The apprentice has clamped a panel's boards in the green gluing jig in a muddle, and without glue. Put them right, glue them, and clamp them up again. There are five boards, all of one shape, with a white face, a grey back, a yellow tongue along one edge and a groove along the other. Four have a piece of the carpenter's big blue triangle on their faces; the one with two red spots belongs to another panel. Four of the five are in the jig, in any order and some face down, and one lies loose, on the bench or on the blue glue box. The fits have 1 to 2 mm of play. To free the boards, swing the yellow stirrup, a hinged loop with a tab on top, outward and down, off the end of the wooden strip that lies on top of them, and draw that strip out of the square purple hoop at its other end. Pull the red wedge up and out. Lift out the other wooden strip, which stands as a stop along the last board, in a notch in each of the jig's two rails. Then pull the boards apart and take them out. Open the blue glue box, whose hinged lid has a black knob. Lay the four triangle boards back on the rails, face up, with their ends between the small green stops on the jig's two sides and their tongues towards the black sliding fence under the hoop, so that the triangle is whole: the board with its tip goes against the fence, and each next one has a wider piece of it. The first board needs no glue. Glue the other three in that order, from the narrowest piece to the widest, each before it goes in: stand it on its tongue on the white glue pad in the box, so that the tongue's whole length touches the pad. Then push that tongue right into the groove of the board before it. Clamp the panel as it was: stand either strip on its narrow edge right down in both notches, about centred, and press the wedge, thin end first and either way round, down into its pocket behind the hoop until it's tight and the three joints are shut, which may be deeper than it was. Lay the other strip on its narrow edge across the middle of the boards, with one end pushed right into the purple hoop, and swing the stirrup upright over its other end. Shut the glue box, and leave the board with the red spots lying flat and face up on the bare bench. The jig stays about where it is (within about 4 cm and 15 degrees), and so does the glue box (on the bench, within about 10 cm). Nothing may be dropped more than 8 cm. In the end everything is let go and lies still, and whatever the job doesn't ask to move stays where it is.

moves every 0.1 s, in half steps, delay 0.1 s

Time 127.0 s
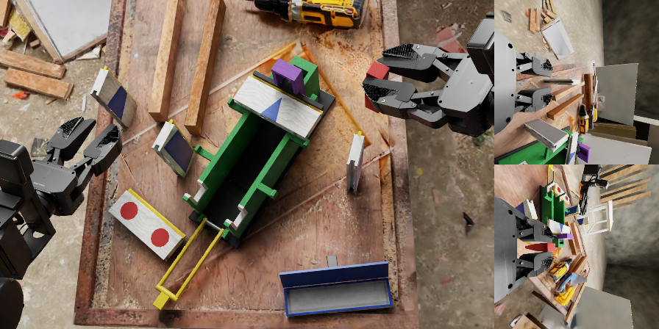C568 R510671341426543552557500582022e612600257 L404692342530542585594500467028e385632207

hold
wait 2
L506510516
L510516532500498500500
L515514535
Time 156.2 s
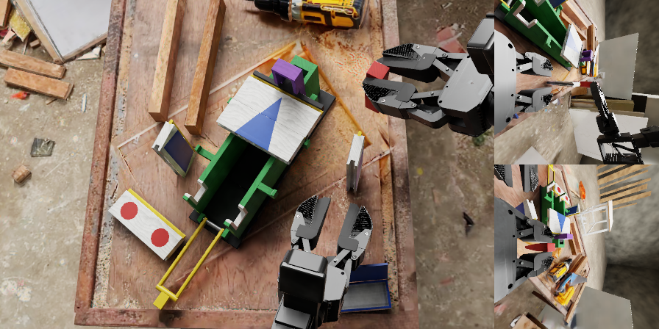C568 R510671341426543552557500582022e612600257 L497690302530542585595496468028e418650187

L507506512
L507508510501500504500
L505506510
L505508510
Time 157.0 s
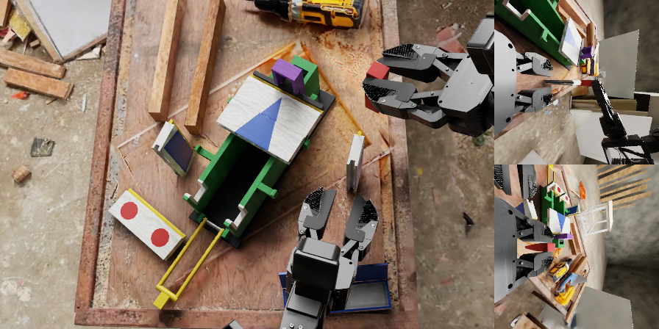C568 R510671341426543552557500582022e612600257 L499692306529542586595499468028e421651191

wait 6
L508508517
L512516532
L511516534
L505508520
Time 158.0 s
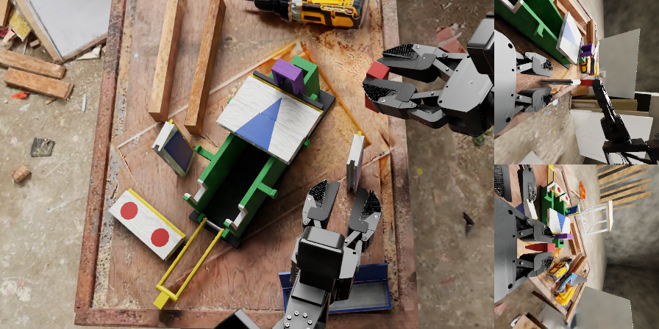C568 R510671341426543552557500582022e612600257 L501694310530542586595499468028e423652193

L503506518
L503508518
L503508520e499500527
L501508517e494498527
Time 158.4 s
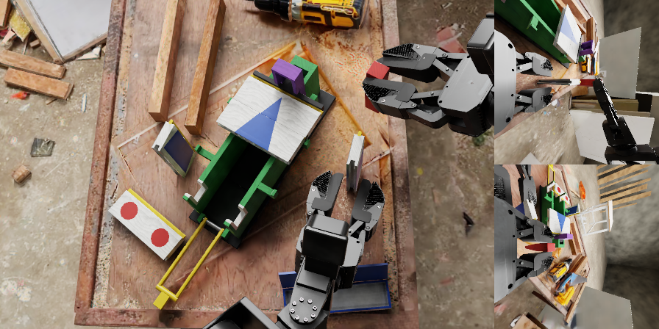C568 R510671341426543552557500582022e612600257 L502696313530542586595499468028e425652197

L502506513
L502508509
L505506510
L505506512
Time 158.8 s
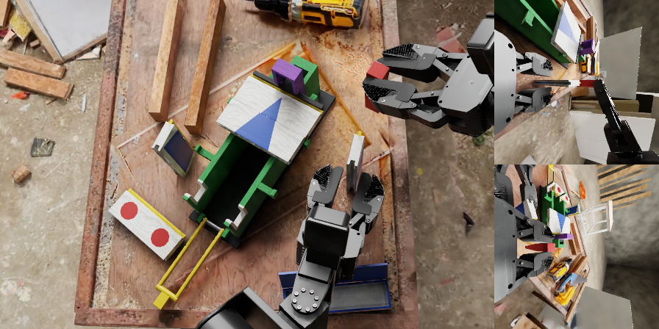C568 R510671341426543552557500582022e612600257 L502697316529542586595499468028e424652200

L502502507
Le490498514
Le490498512
hold
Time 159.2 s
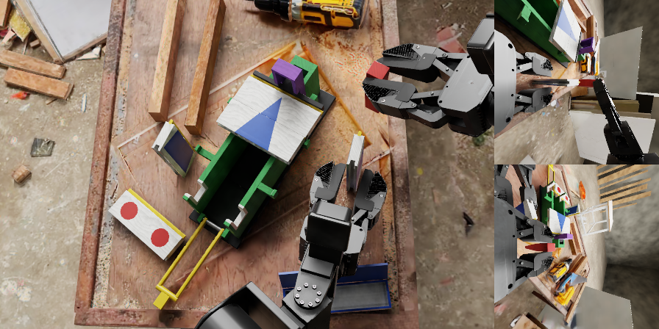C568 R510671341426543552557500582022e612600257 L503697317530542586595499468028e425652202

L498504499
L498504499
hold
hold
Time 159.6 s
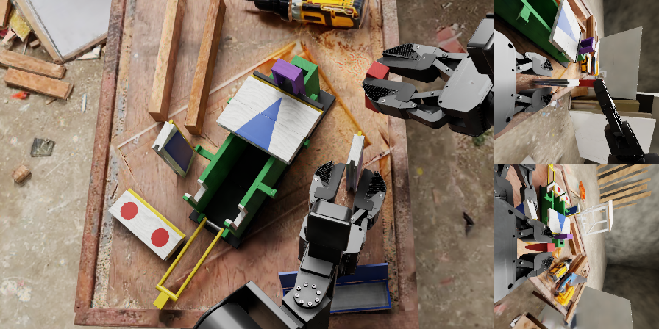C568 R510671341426543552557500582022e612600257 L503697317530542586595499468028e424652202

hold
L498500499499500502481
L499500498499500502481
L501500498500500500486
L501500498500500500495
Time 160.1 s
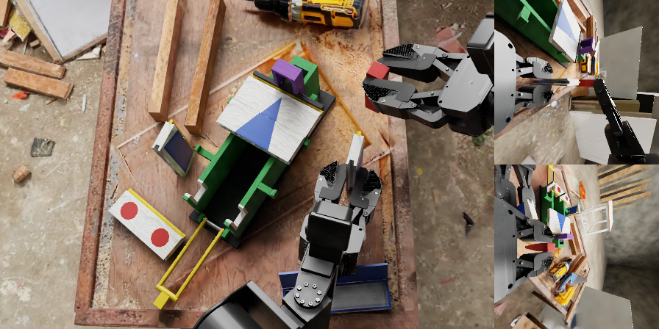C568 R510671341426543552557500582022e612600257 L503697317529542586595500468015e424652202

L500500500500500500495
L500502500500500500495
L491460479500500500504
L485416458
L489406459495498490500
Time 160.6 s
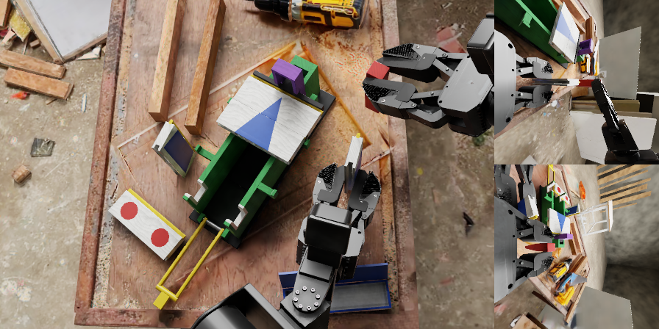C568 R510671341426543552557500582022e612600257 L501690313529543586595500468015e422652200

L494422471487496480500
L493450481480496474500
L491468487479494471500e496500486
L492480485477492471500
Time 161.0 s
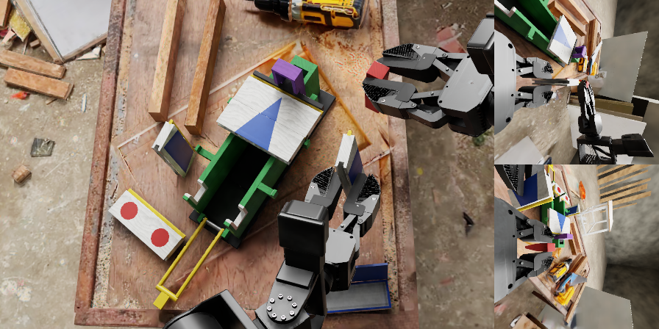C568 R510671341426543552557500582022e612600257 L501679308535548581594479472015e420652196

L492480483475492470500
L495482482475492470500
L492480483475492472500
L493486479472490473500
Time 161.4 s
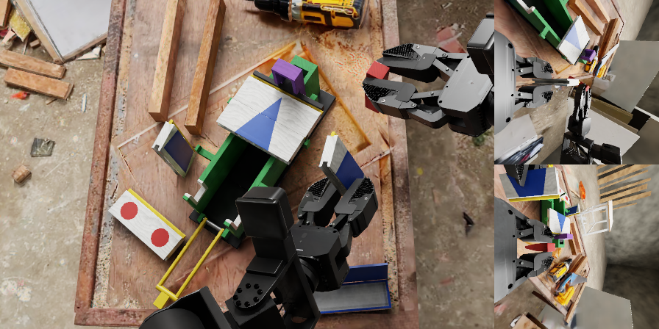C568 R510671341426543552557500582022e612600257 L500675304542554573588456482015e422652193

L493486479474488474500
L495490476472488475500e500500492
L493492473472488475500e492498498
L492494477473488478500
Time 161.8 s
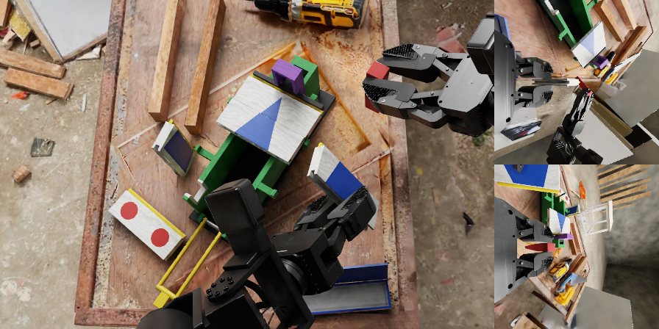C568 R510671341426543552557500582022e612600257 L500673299547560565579439500015e425652190

L493496473471488479500
L497496474469486479500
L497496474471486479500e498498493
L498498472471484479500e488498492
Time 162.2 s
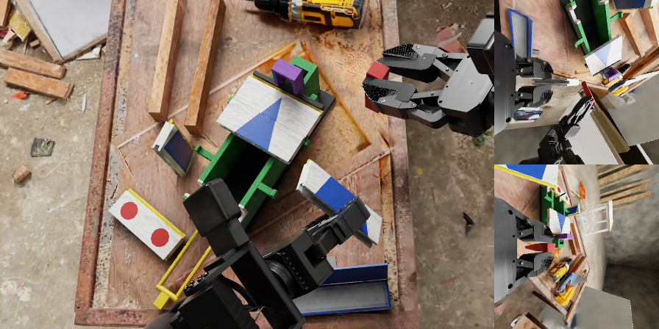C568 R510671341426543552557500582022e612600257 L499673293550566556568430522015e427652188

L496502470470486483500
L499500468469484485500
L498498472469482485500
L498496470467482484500e495498495
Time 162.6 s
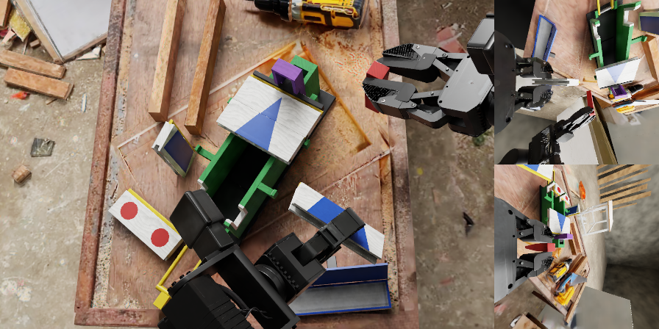C568 R510671341426543552557500582022e612600257 L498674287552572546557431545015e428652186

L498498470468480487500e486498498
L498500470469482491500
L501498467470482489500
L501496469470480489500e513500491
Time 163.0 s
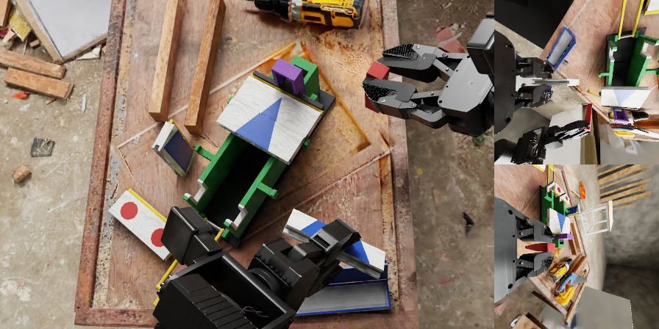C568 R510671341426543552557500582022e612600257 L497674281552578535543440567015e430652185

L499500468469478491500e505500497
L501502469470478496500
L500504471470478496500
L502506471470476496500e435500546
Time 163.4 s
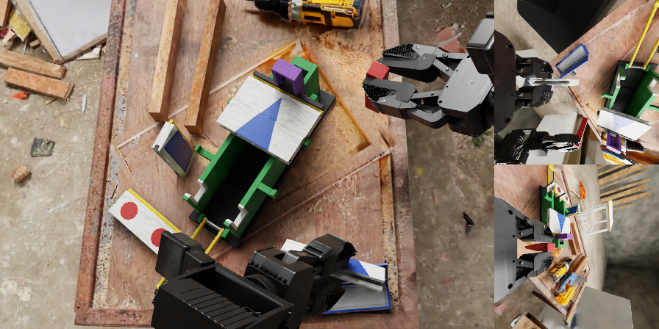C568 R510671341426543552557500582022e612600257 L496675275550583526527457586015e429652187

L499510473471476498500e388494585
L498516477474478503500
L499520481476478504500
L501526484476478504500
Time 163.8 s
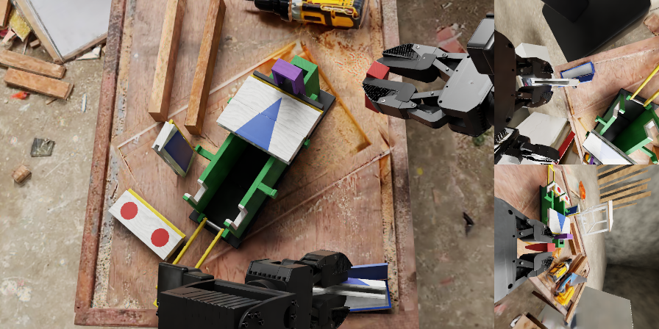C568 R510671341426543552557500582022e612600257 L495679271547587517509476597015e417650201

L499536487474476505500e473476601
L500552494482484505500e486486556
L499560502493492504500
L499558496493494502500
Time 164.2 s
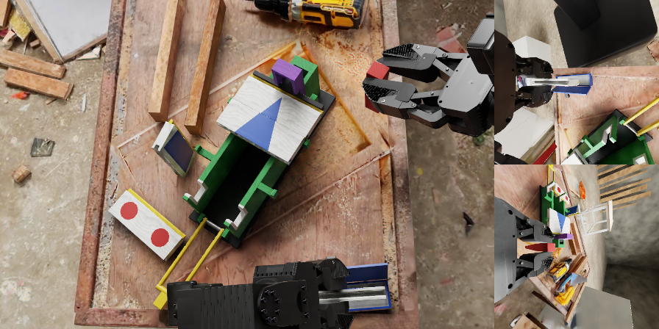C568 R510671341426543552557500582022e612600257 L495688269542590512497489599015e412648212

L500540494494496500500
L501530498e493496502
L502528501e488494507
L496520499
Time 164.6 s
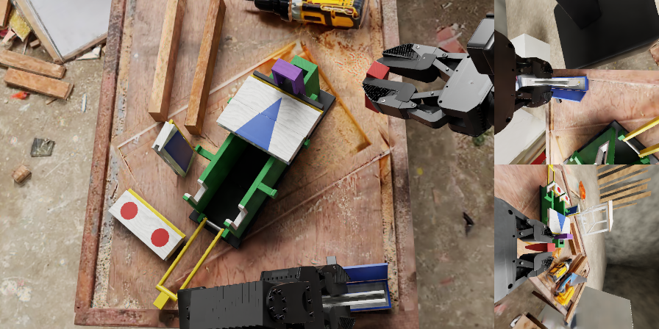C568 R510671341426543552557500582022e612600257 L495696269542590510495491599015e412648210

L498518499
L500518500
L499514498
L497510495499498502500e493496509
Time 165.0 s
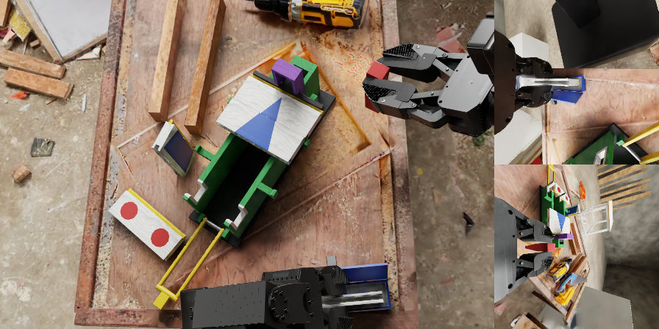C568 R510671341426543552557500582022e612600257 L495699269542590510495491600015e411648210

L495510496e491494510
L495510495498500501500
L491514493
L490518491497500503500
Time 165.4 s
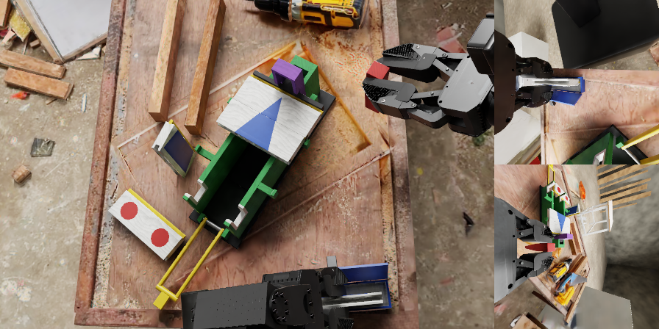C568 R510671341426543552557500582022e612600257 L495700269542590510495491599015e411647211

L490518491
L490516491
L490516491
L490516491
L490516491
L492516491
L492516491
L490516491
L492514491
L492514491
L492514491
L492514491
L492514491
L492514491
L493468494
L497422497
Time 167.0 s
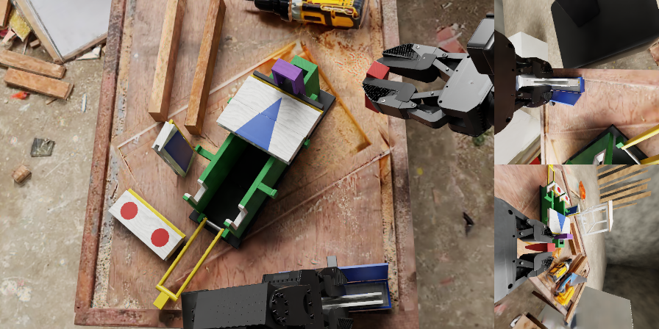C568 R510671341426543552557500582022e612600257 L494699267540591508494494600015e410647213

L502394515506508493500
L496394522514514487500
L482422518520516483500
L484442518523518477500
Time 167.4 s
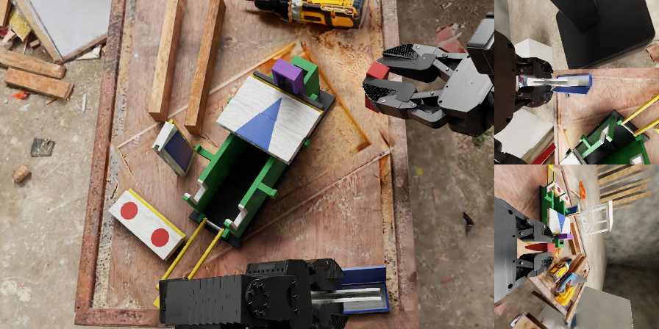C568 R510671341426543552557500582022e612600257 L493679270548587512502485599015e404643216

L479460517523518477500e432478433
L473464523524518480500e432470439
L467472528526516480500
L466478532528516481500
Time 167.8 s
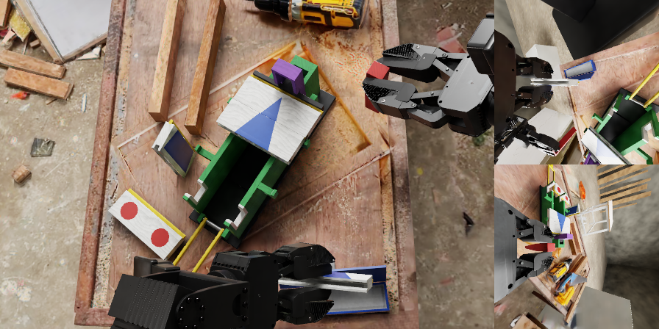C568 R510671341426543552557500582022e612600257 L490672275563575519512467594015e392638205

L460490532528514483500
L459494534530512484500
L460500532529512485500
L462502531529512485500e487486473
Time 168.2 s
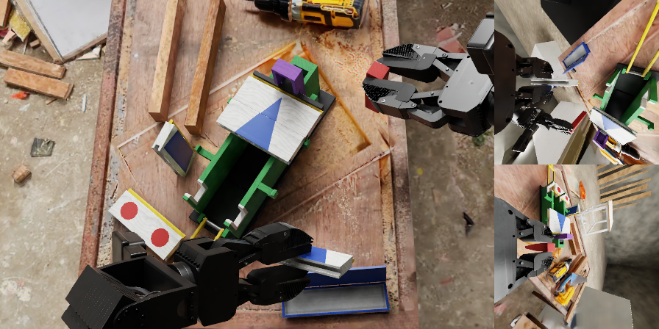C568 R510671341426543552557500582022e612600257 L483669281574561527516445582015e383632196

L463500533531510486500e496496478
L463502533531508486500
L465500534533506487500
L463502533534506489500
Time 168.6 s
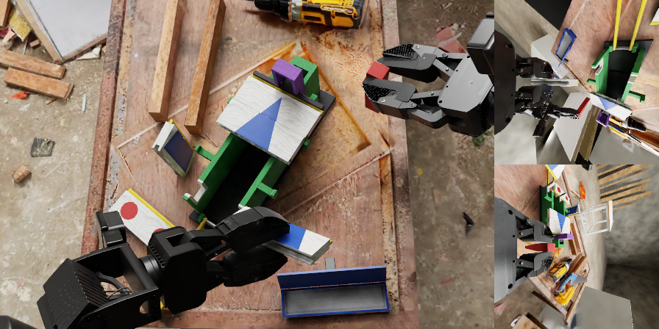C568 R510671341426543552557500582022e612600257 L477669288582546534514426566015e382630194

L465498534536506490500
L465496534536504490500
L468496532536502491500
L467498534536502491500
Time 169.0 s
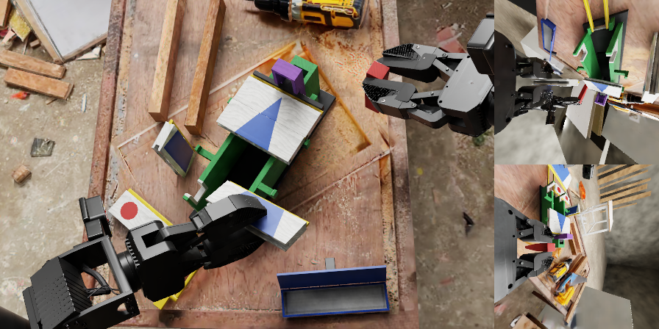C568 R510671341426543552557500582022e612600257 L470669294586529541509411544015e383631196

L470498533536500491500
L467500534536498491500
L468504530536498491500
L468508532537498494500e527524522
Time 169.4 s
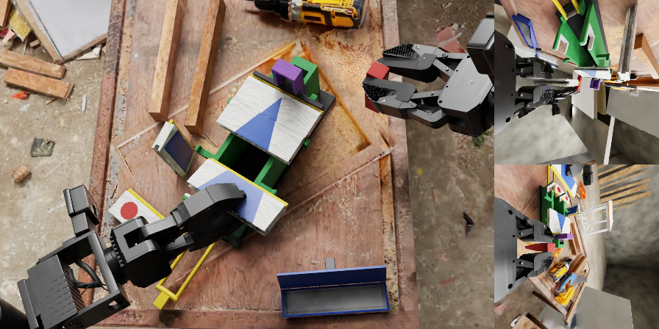C568 R510671341426543552557500582022e612600257 L464669301587512547503402519015e386634201

L461520535530496496500e527520530
L451528540524496495500
L465522529515498498500
L490534514
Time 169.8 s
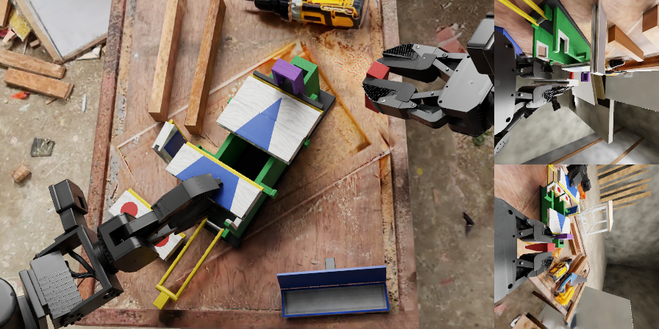C568 R510671341426543552557500582022e612600257 L456674307586501550501400501015e390637207

L504542501
L505548497
L502524501
L502518501
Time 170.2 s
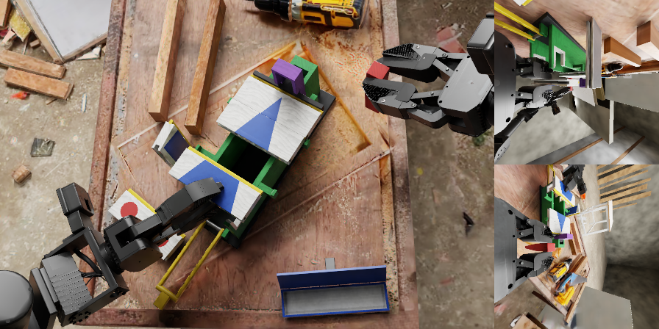C568 R510671341426543552557500582022e612600257 L456681307587501550501400501015e392638210

L502518501
L504522499
L504518501
L502514501
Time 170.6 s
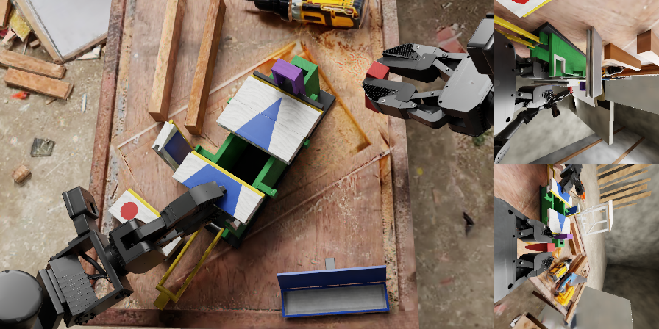C568 R510671341426543552557500582022e612600257 L456685307587500550500400500015e394638212

L502512501
L502510501
L502510499
L502510499
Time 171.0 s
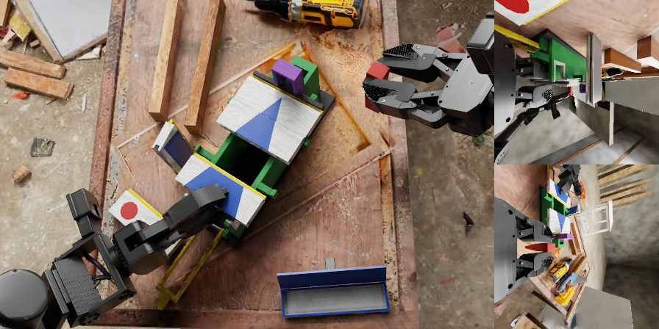C568 R510671341426543552557500582022e612600257 L456688307587500550500400500015e394638213

L502506501
L502504501
hold
hold
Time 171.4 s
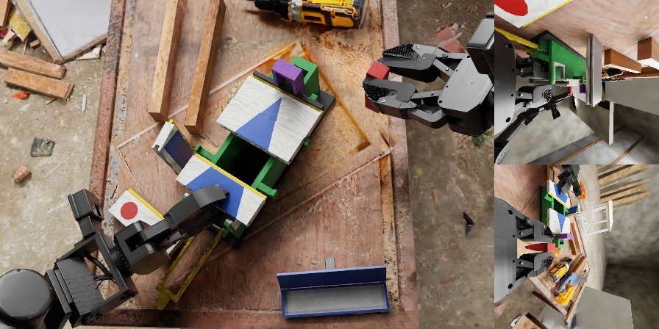C568 R510671341426543552557500582022e612600257 L456688307587500550500400500015e395639214

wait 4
L501502498500500500514
L501502498500500500512
L501500498500500500509
L500496500
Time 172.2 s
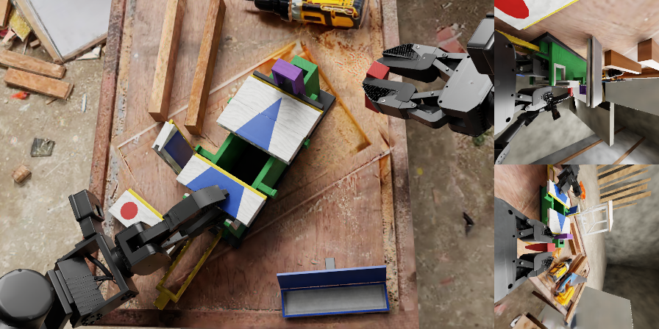C568 R510671341426543552557500582022e612600257 L456689307587501550501400500025e395639213

L500494500
L499494502
L499494502
L494492500501484498500
L487492501501468498500
L482494491499460496500
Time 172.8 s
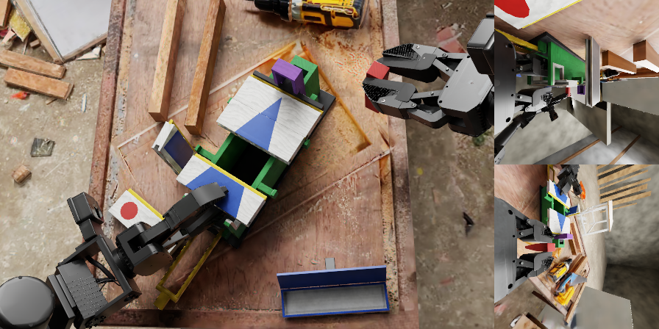C568 R510671341426543552557500582022e612600257 L455689308581501559502400500026e396640206

L482494491501460496500
L482492491501462496500
L484494491499462496500
L491492493501478496500
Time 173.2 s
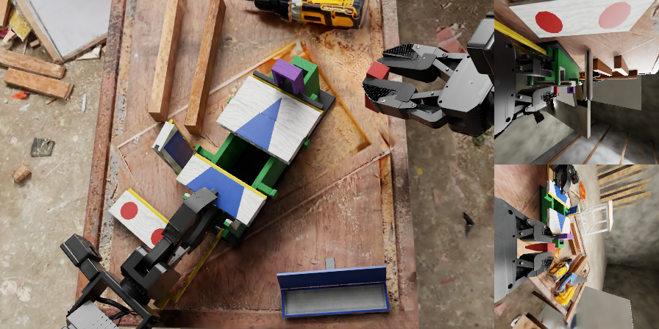C568 R510671341426543552557500582022e612600257 L451689307561501579501400500026e399643190

L502494499501494496500
L501490511
L504490514
L504492514
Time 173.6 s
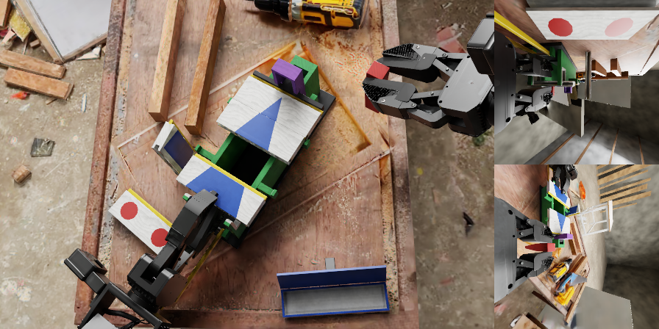C568 R510671341426543552557500582022e612600257 L452689308559500581500400500026e402644186

L505494512
L502494507
L501494504
L499494504
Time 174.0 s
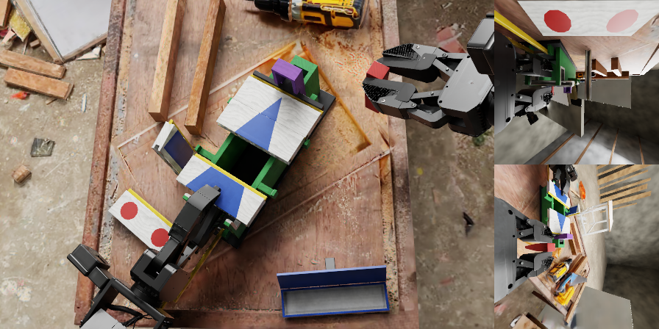C568 R510671341426543552557500582022e612600257 L453689309559500581500400500026e402644187

L499492502
L498492501
L498492501
L498494501
L499494502
L499492502
L498492501
L498492501
L499492502
L499492502
L500492500501500498475
L500492500501500498475
L498496499500500500482
L499500498500500500486
